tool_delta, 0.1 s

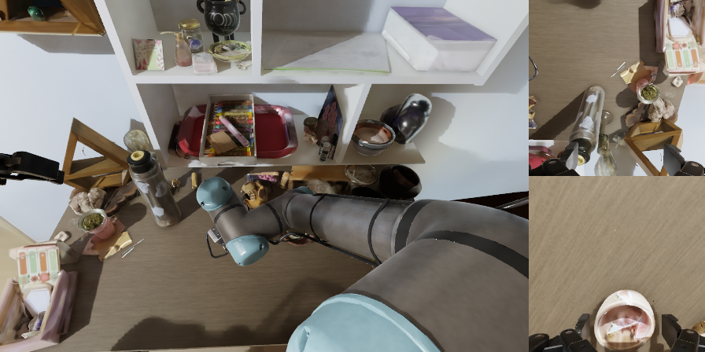R -14 728 385, 27 94 21, -62 0 79, 77. L -386 342 274, -3 89 45, -100 -1 -5, 87. Camera 765, 2 76 64, 100 -3 0

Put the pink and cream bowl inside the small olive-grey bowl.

R499499502500500500458 L500500500500500500501
